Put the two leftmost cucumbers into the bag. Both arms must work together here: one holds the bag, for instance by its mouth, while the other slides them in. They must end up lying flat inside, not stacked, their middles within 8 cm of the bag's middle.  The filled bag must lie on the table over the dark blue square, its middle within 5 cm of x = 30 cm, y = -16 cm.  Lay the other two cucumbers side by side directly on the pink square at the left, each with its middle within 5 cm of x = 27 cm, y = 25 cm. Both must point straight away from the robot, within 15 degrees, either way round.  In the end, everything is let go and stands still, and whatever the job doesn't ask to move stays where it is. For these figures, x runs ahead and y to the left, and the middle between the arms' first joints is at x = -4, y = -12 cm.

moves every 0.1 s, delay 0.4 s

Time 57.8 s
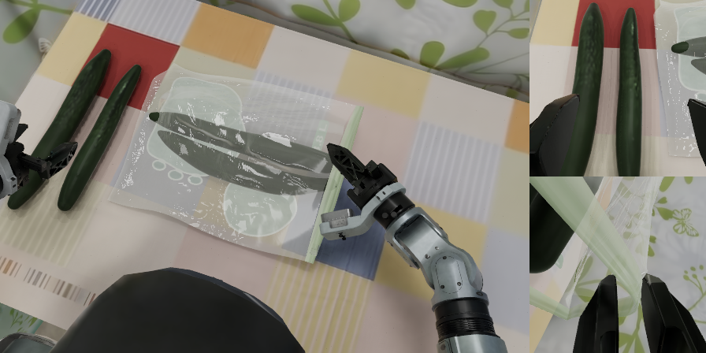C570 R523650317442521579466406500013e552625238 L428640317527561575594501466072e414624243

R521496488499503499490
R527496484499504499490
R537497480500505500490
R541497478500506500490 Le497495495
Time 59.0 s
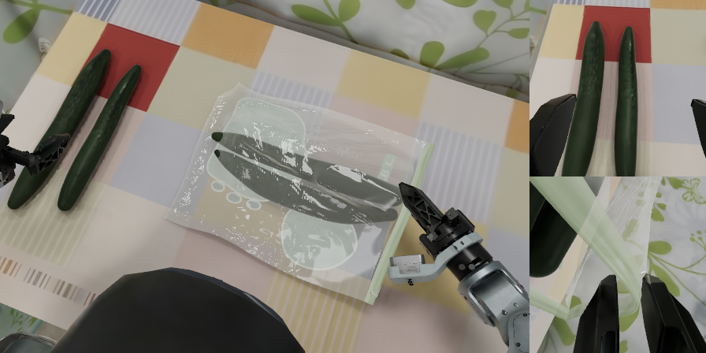C570 R548649302451522584466406505013e561619223 L428635317528558577594500466075e412622244

R515504494499502498530
R511503496498502498530
R506499498500501499522
R503498499500500500505
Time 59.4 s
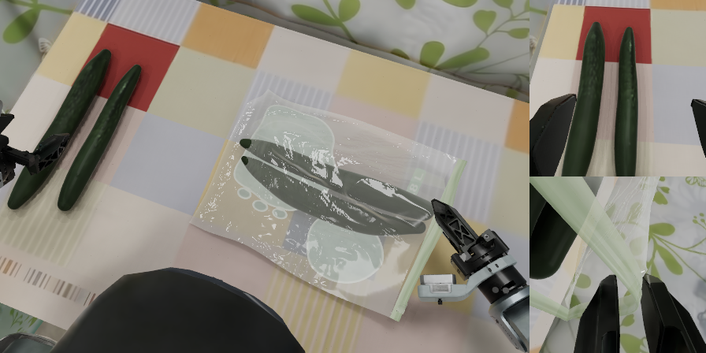C570 R557649297454520586468406505012e563617221 L428635317528558577594499467075e412622244

R502498499
R502499498
hold
R503500494
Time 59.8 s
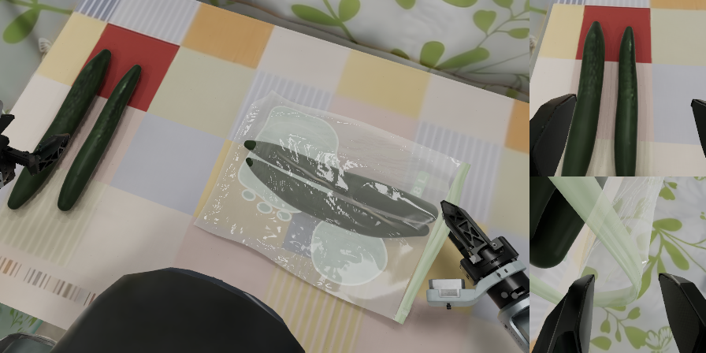C570 R560650296456523587466406507041e563616221 L428635317528558577594499467075e412622243

R505500489
R509496480
R512491473500501500500
R515483468500503500512 Le498496496
